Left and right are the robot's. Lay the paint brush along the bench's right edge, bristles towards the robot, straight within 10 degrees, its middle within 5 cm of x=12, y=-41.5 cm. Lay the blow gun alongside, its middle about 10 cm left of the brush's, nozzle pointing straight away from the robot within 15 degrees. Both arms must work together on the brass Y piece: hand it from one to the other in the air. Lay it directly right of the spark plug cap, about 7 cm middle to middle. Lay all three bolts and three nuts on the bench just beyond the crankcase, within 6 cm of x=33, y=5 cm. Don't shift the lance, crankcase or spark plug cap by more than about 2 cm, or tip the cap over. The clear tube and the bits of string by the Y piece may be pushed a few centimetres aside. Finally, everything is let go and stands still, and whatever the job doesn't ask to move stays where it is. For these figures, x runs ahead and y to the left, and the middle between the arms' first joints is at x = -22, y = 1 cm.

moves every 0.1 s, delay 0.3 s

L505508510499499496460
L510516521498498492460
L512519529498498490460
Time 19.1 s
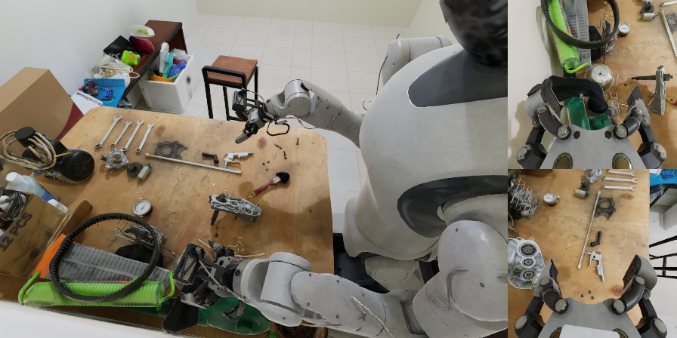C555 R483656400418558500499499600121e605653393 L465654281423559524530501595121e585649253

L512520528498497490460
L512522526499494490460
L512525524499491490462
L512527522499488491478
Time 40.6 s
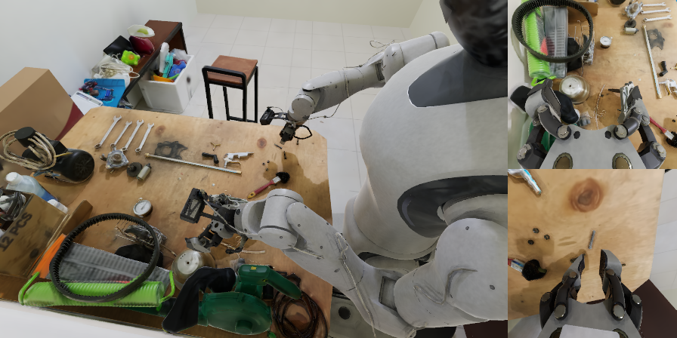C555 R532694420478597510541500591026e619621441 L463649309420557520524499597120e576650263

R498498501
R498499501
hold
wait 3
R496508502
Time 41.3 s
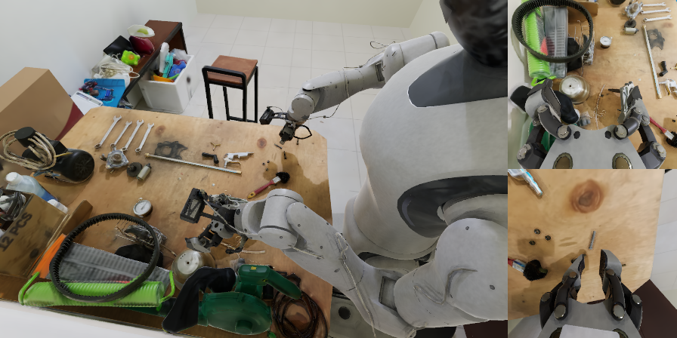C555 R532693420478597510542500591026e619622440 L463649309420557520524499597120e576650263

R493517503
R492521503
R492520503e498518486
R494515502e500516486
R497511499
R498505499500500501474
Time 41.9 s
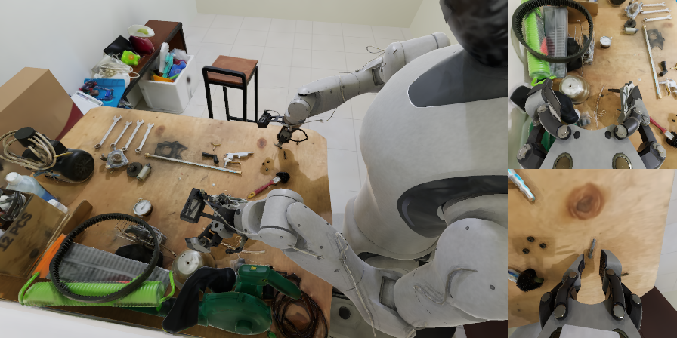C555 R529700421477597511541500591026e617626438 L463649309420557520524499597120e576650263

R499502500500500501474
R501501499500500500487
hold
hold
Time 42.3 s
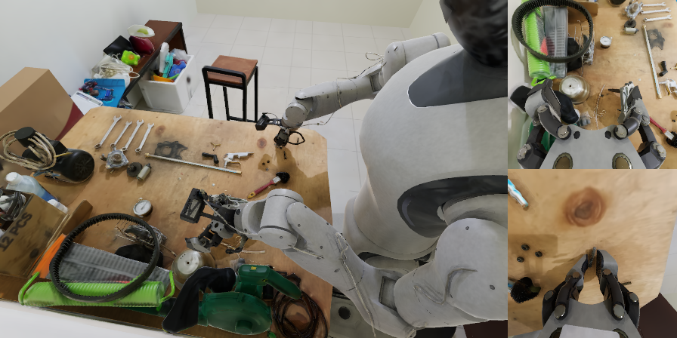C555 R527703422477597511542500591009e617630435 L463649309420557520524499597120e576650263

hold
R501491499
R501482500
R499477502
R499478502
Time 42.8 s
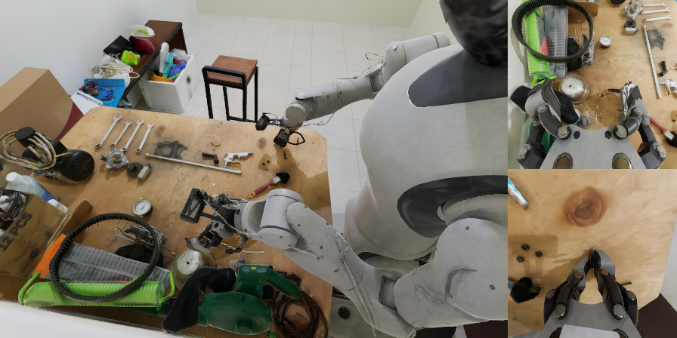C555 R528703421477597511542500591005e617629435 L463649309420557520524499597120e576650263

R500487501
R500495501
hold
Re501503497
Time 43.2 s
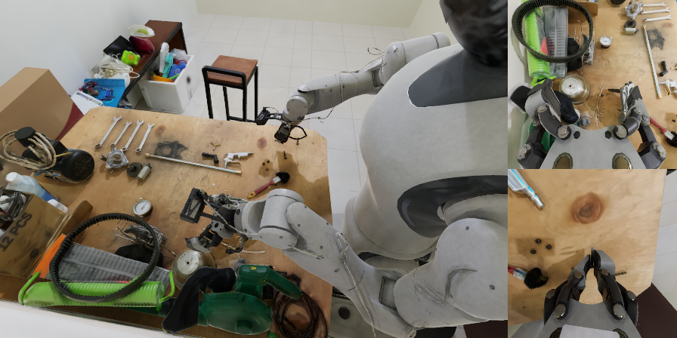C555 R527695421477597510542500591005e617627438 L463649309420557520524499597120e576650263

Re501503497
hold
hold
hold
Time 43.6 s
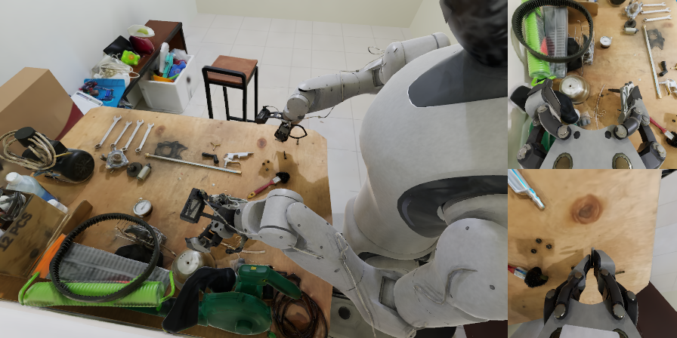C555 R528694422477597511542500591005e617627438 L463649309420557520524499597120e576650263

hold
R491500493499498501497
R483500486497497502497
R476499480495497503497
R472499478494497503497
R471499476494497503497
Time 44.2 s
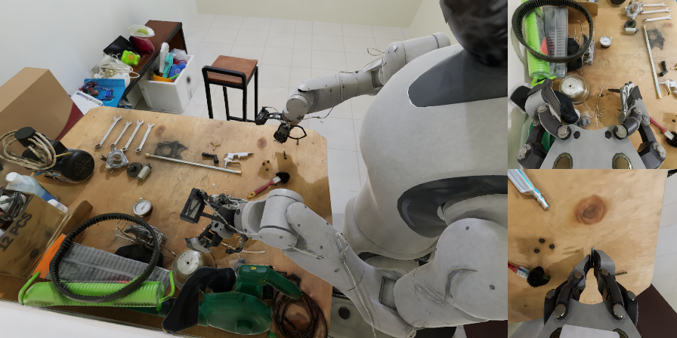C555 R526695420476597509540501592005e616628437 L463649309420557520524499597120e576650263

R470499477494497503497
R470499476494496503497
R471498476494496503497
R471498476494496503497
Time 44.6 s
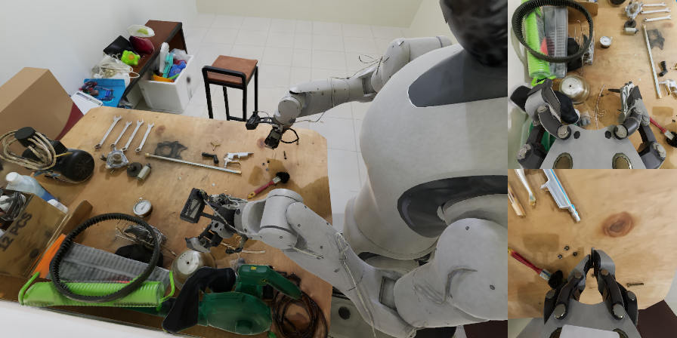C555 R515695411472596500535510593005e608634434 L463649309420557520524499597120e576650263

R471498476494497504497
R471498476494497504497e477505493
R471499476494496503497e476503494
R470498478495496503497
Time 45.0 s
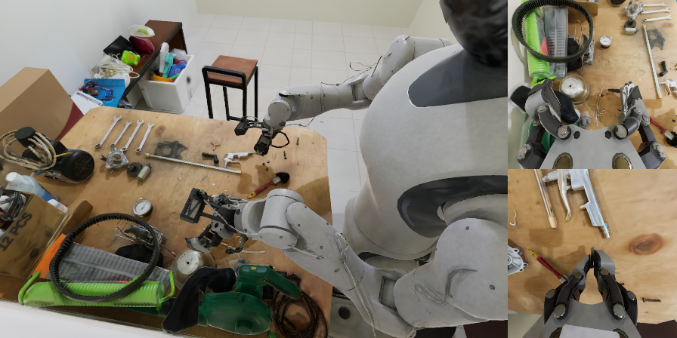C555 R504694402468594491529519594005e599638429 L463649309420557520524499597120e576650263

R470498477494497503497
R471498476494497503497
R471498476494497504497
R471498475494496504497
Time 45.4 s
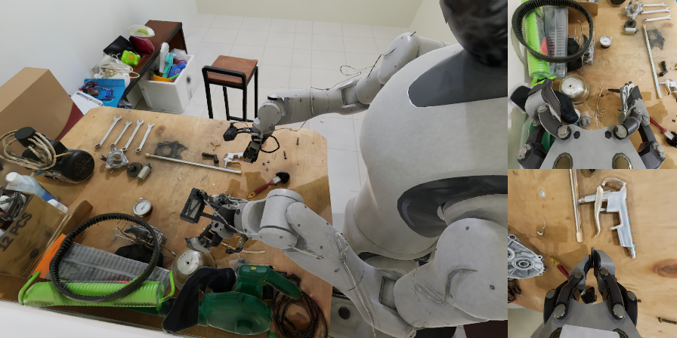C555 R493694392465592481523528593005e590641425 L463649309420557520524499597120e576650263

R471499475494496503497
R471498476494497503497
R471498476494497503497
R471498476494496503497
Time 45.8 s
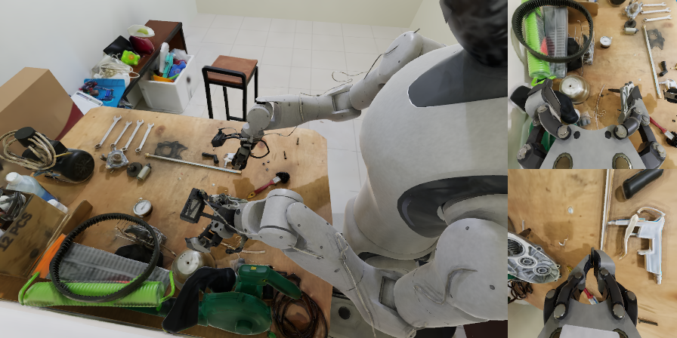C555 R482694382462588472517537591005e582643419 L463649309420557520524499597120e576650263

R471497475495496503497
R471497476495497503497
R471497475494496503497
R471498476494496503497
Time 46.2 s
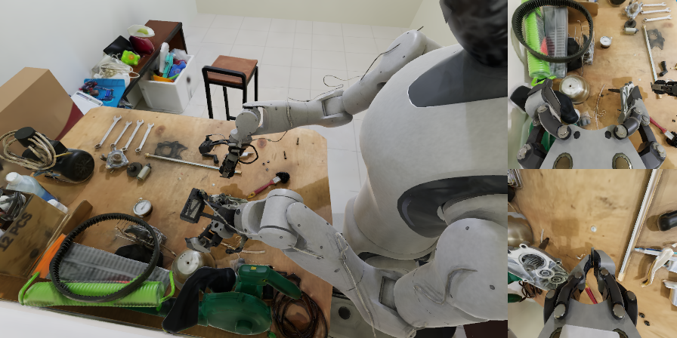C555 R470694373460584462510545589005e572643412 L463649309420557520524499597120e576650263

R471498476494497503497
R472498475494497503497
R472498474495497503497
R474500473495497502497
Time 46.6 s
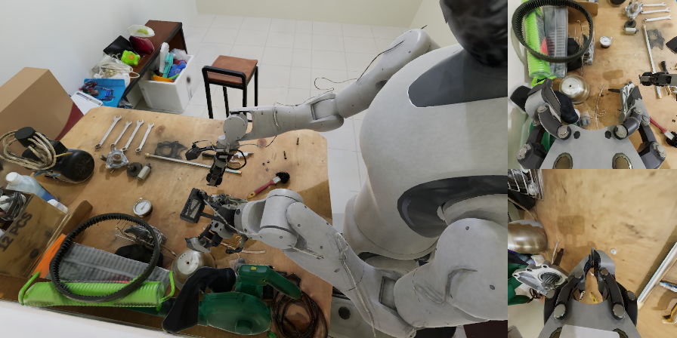C555 R459694364459579454503552585005e563641405 L463649309420557520524499597120e576650263

R477502472496497502497
R486501483
R491503484
R491506483
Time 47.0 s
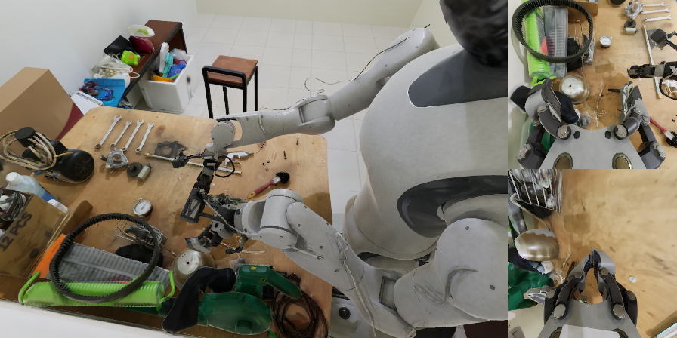C555 R448694354458573446497558581005e553636397 L463649309420557520524499597120e576650263

R493506481499499500497
R494504486
R496505491
R497505492
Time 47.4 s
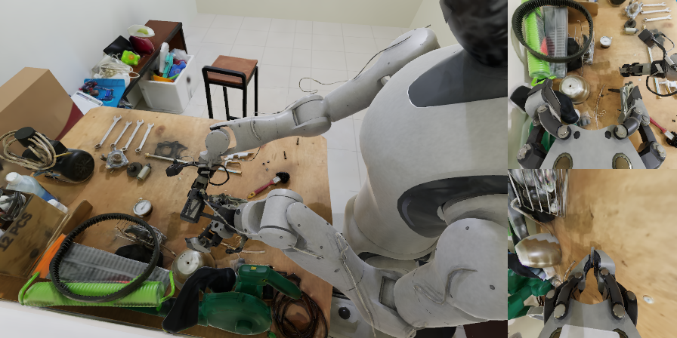C555 R444697347458572445496559580005e547632391 L463649309420557520524499597120e576650263

R498504493
R498504494
R497504494
R498504494
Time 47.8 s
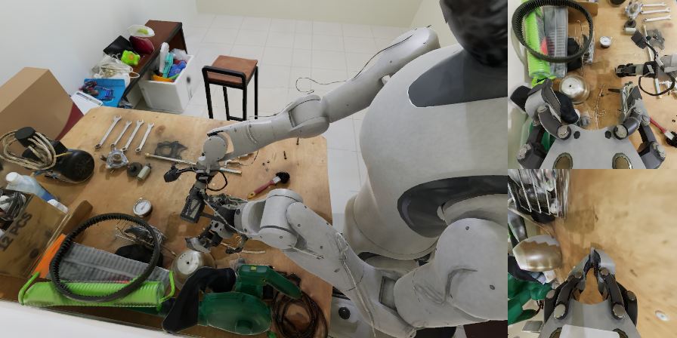C555 R443699343459572444496560580005e544629388 L463649309420557520524499597120e576650263

R498503494
R498501496500500500514
R499499498500500500511
R499499499500500501507
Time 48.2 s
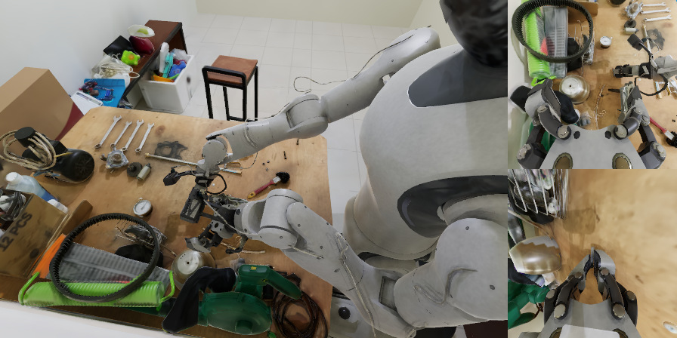C555 R442701341459572444496560580005e542626385 L463649309420557520524499597120e576650263

hold
hold
hold
hold
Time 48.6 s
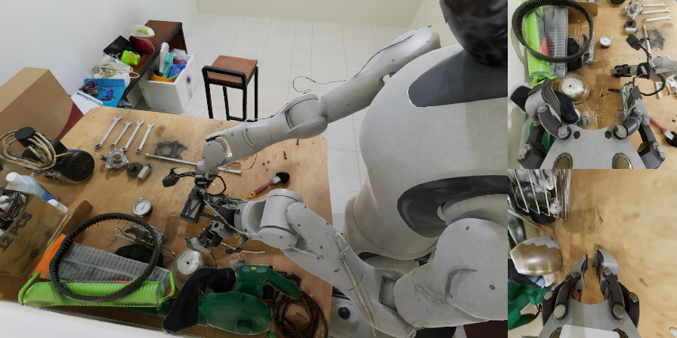C555 R442701340458571444496560580014e541626385 L463649309420557520524499597120e576650263

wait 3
R503492510
R505483518
R508481525500499501500
R511484528
R517490528502496501510
R522493526503494501510
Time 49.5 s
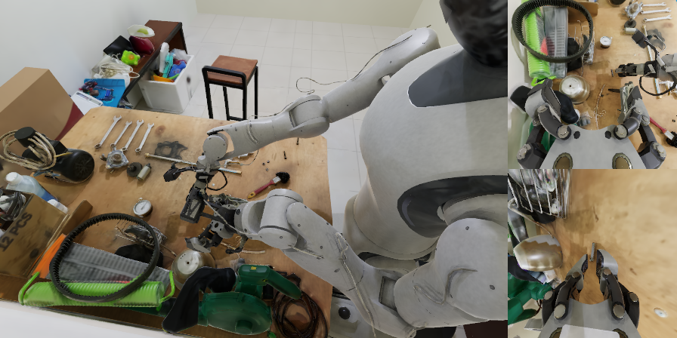C555 R444697345459572444496559580014e546630390 L463649309420557520524499597120e576650263

R525496524504493502506
R527499523504491502500
R528500521504490502500
R527500521505491502500
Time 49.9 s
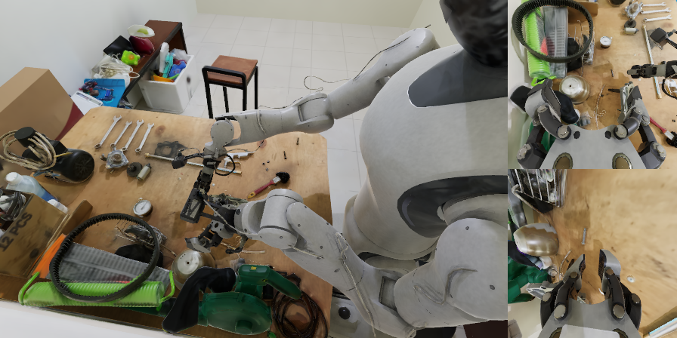C555 R451693356461573444490557582023e553636400 L463649309420557520524499597120e576650263

R528500521505491502500
R529500521505491502500
R529500522505491502500
R528500521504491502500
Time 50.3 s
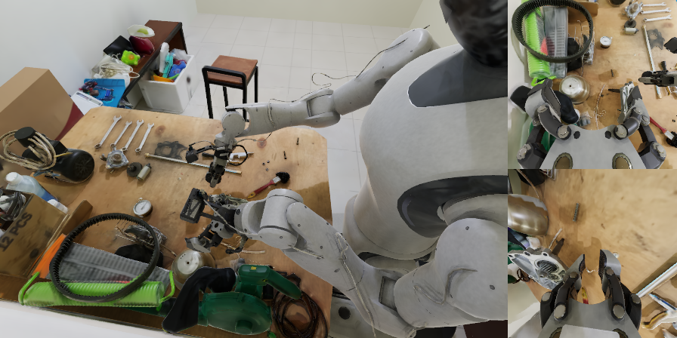C555 R462693365467576445477550583024e562639409 L463649309420557520524499597120e576650263

R528500522505491502500
R528500522505491502500
R528499521505490502500
R528499522505491501500
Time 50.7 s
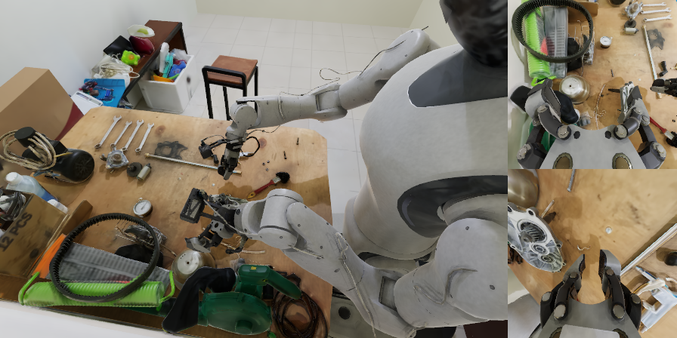C555 R474693373472579446464544583024e570639418 L463649309420557520524499597120e576650263

R528499522505491501500
R528500522505491502500
R529500521505491502500e520485525
R529500521505491502500e520482526
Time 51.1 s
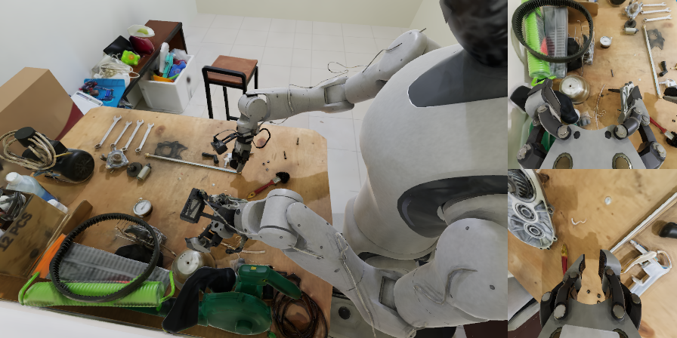C555 R485693382477582448452537580024e578637426 L463649309420557520524499597120e576650263

R529500523505490502500
R529500522505490501500
R528500522505491501500
R528499521505491502500
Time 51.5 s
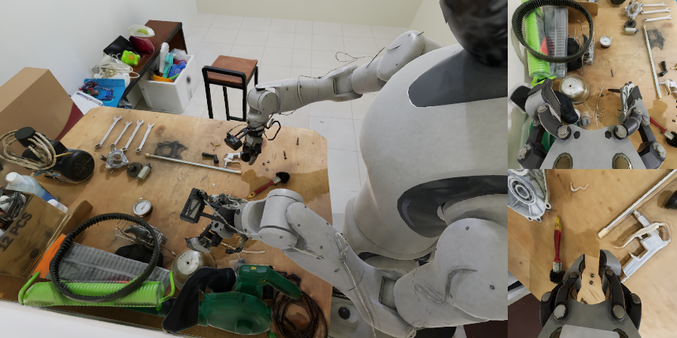C555 R497693390481585451440529575024e586632435 L463649309420557520524499597120e576650263

R529500522505491502500
R529500522505491502500
R529500522505491501500
R529500522505491501500
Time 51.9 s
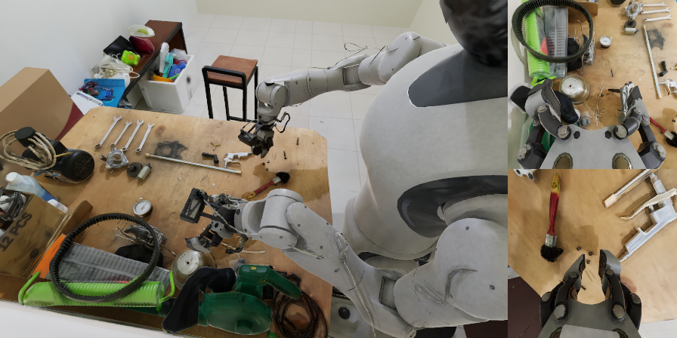C555 R508693399485588455430522567024e594625442 L463649309420557520524499597120e576650263

R528500522505491502500
R529500522506491502500
R530500522506490501500
R531500521505490501500
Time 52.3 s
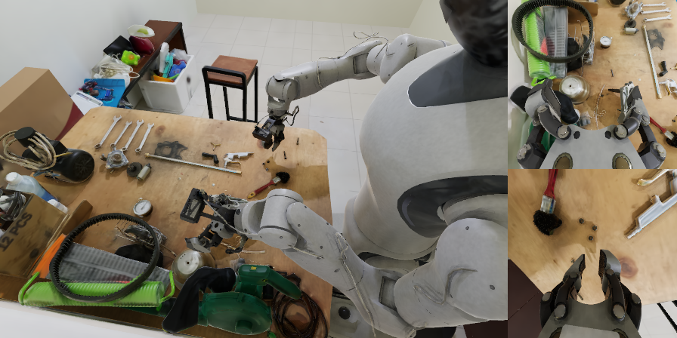C555 R519693408488591460421516559024e602615448 L463649309420557520524499597120e576650263

R530500522505491501500e504451513
R532500522506490500500
R532501524506490500500
R531501522506491500500
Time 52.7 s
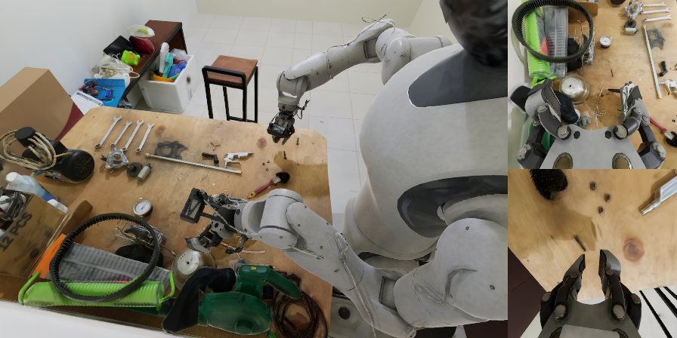C555 R530693416489593464413508548024e607601453 L463649309420557520524499597120e576650263

R522501515505494499500
R519500511503495499500
R516499510502495500500
R517500512503495499500
